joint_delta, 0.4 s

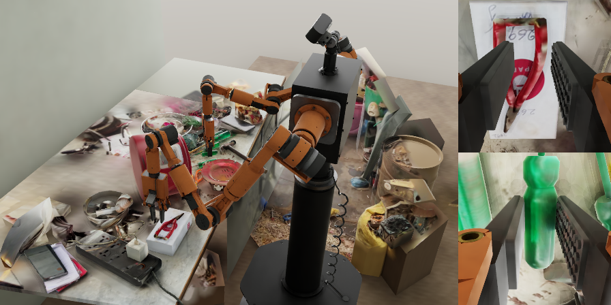R joints 150 -91 -112 -53 19 110 -19, 533 -185 35, -1 0 -100, 62 -78 0, 20. L joints -120 -84 107 -108 -19 134 -119, 472 400 139, 2 1 -100, 100 5 2, 26. Camera -250 1517 1313, 31 -77 -56, -93 -37 0

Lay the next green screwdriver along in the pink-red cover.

R526486505409516604496480 L500500500500500500500501
